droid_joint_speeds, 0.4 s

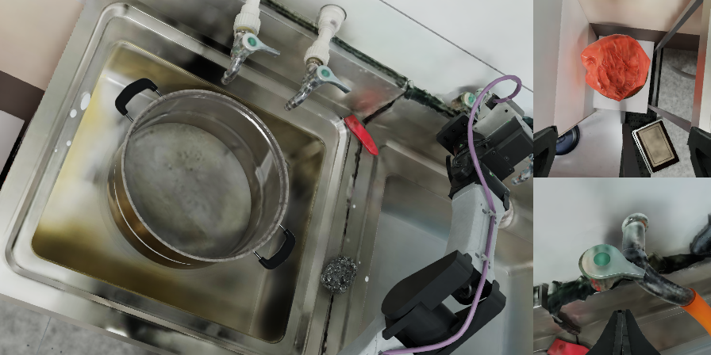R joints -25 128 109 -13 -5 -2, 584 -567 358, 80 -29 -52, -34 -94 -1, 0. L joints 13 75 91 -80 6 10, 273 355 461, 46 0 -89, 2 -100 1, 90. Camera -71 186 1207, 41 -38 -83, 16 -87 47

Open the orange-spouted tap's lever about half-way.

[0.02, -0.40, -0.53, 0.09, 0.00, -0.02, 0.55, 0.00, 0.00, 0.00, 0.00, 0.00, 0.00, 0.00]
